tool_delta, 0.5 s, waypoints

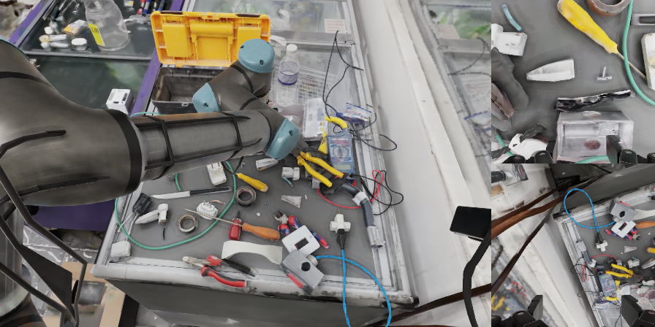R 292 341 126, 18 88 44, -92 -1 39, 88. L 18 708 589, -3 99 17, -99 0 -12, 57. Camera 768, 0 83 56, 100 0 0

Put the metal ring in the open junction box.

R500500500 L538663479499513500501
